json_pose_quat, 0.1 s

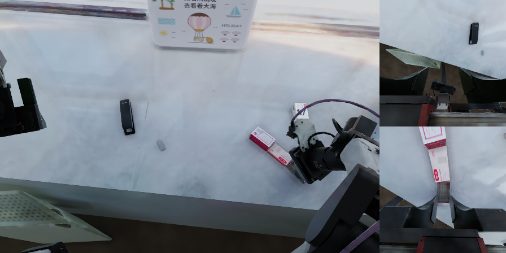R 320 -368 27, 30 28 -91, 67 -75 -1, 33. L 265 316 267, 52 17 -83, 30 -95 0, 86. Camera 35 -72 770, 47 5 -88, 11 -99 0
{"right": {"position": [0.320, -0.368, 0.027], "rotation": [0.081, -0.914, -0.347, -0.194], "gripper": 0.033}, "left": {"position": [0.265, 0.316, 0.267], "rotation": [0.045, -0.946, -0.146, -0.284], "gripper": 0.086}}

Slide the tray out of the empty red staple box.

{"right": {"position": [0.323, -0.368, 0.030], "rotation": [0.076, -0.917, -0.347, -0.179], "gripper": 0.031}, "left": {"position": [0.264, 0.316, 0.267], "rotation": [0.045, -0.946, -0.146, -0.285], "gripper": 0.087}}
